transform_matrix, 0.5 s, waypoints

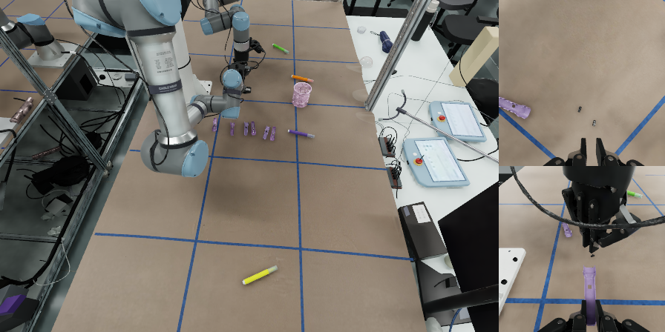R 297 -37 84, 2 65 -76, 100 -2 0, 16. L 302 79 88, 0 0 -100, 62 -79 0, 17. Camera 419 -1125 1005, -3 56 -83, 100 7 1
right matrix: 0.016 1.000 0.016 0.297 0.763 -0.023 0.646 -0.037 0.646 0.002 -0.763 0.084; gripper: 0.016
left matrix: 0.787 0.617 0.000 0.302 0.617 -0.787 0.004 0.079 0.003 -0.004 -1.000 0.088; gripper: 0.017

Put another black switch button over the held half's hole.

right gripper: 0.000
left matrix: 0.929 0.371 0.000 0.306 0.371 -0.929 0.003 0.108 0.001 -0.003 -1.000 0.068
